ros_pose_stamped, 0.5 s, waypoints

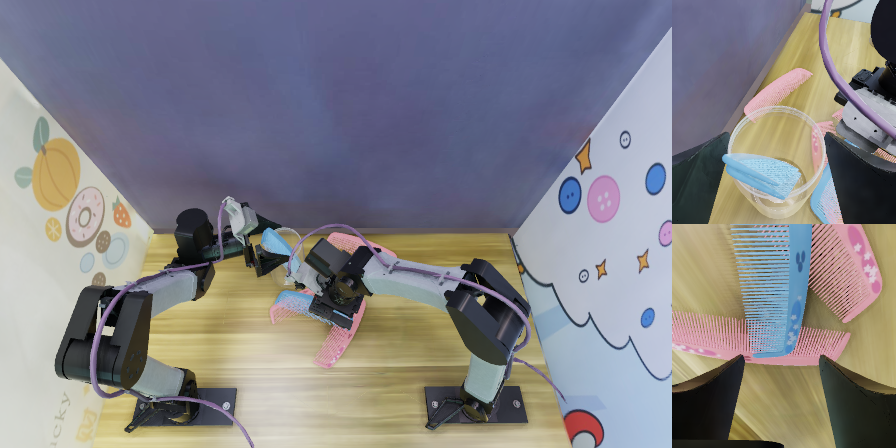R 202 -35 42, 9 22 -97, 93 -37 0, 67. L 322 112 163, 33 -94 -9, -94 -33 1, 85. Camera -143 2 951, 55 -1 -84, -1 -100 1
right_pose: {position: {x: 0.2016, y: -0.0346, z: 0.0418}, orientation: {x: -0.822, y: -0.557, z: -0.099, w: 0.068}}
right_gripper: {position: 0.0672}
left_pose: {position: {x: 0.3224, y: 0.1118, z: 0.1631}, orientation: {x: 0.605, y: -0.423, z: 0.548, w: 0.395}}
left_gripper: {position: 0.0847}

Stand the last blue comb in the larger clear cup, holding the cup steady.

right_pose: {position: {x: 0.2023, y: -0.0315, z: 0.0417}, orientation: {x: -0.827, y: -0.549, z: -0.100, w: 0.070}}
right_gripper: {position: 0.0680}
left_pose: {position: {x: 0.3239, y: 0.1131, z: 0.1634}, orientation: {x: 0.612, y: -0.416, z: 0.551, w: 0.387}}
left_gripper: {position: 0.0730}
